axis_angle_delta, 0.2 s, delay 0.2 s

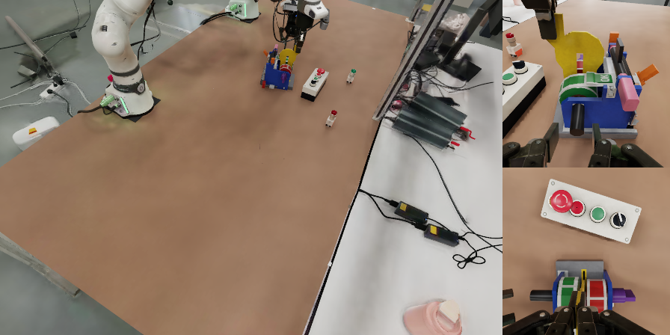R 531 1 190, 0 0 -100, 32 -95 0, 5. L 452 107 124, 24 -79 -56, -95 -30 1, 40. Camera 859 -1163 863, -24 55 -80, 88 47 6

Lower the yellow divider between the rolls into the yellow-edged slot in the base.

right position: 0.1 0.1 -2.8; rotation: -0.44 0.86 -0.25 0.4; gripper: 0.0
left rotation: 0.98 -0.17 0.09 0.1; gripper: 4.0
